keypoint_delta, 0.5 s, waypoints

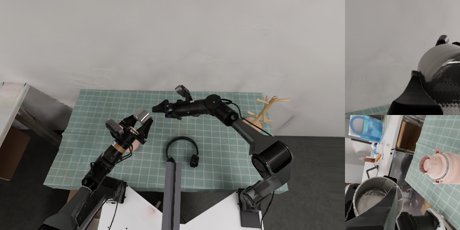R -43 684 405, -90 41 11, 43 87 26, 99. L -107 648 359, 63 -23 75, 69 -28 -67, 61. Camera 1024, 0 87 50, 100 0 0

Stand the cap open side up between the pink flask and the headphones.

R489470489515422454449458430 L501493497477499515535473465
